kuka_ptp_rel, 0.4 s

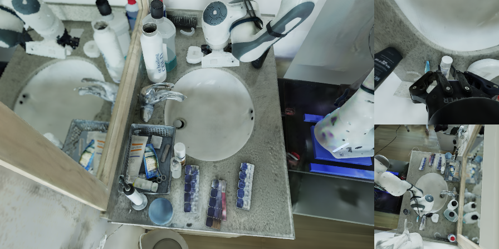R joints -17 19 -8 -129 -43 143 96, 469 -288 19, -12 -42 -90, 99 4 -15, 34. Camera 518 457 788, 5 -46 -89, -99 -12 0

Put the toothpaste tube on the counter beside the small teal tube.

PTP_REL {A1 0.43, A2 -0.01, A3 -0.45, A4 -0.02, A5 0.16, A6 0.11, A7 -0.11}
GRIP(0.3)
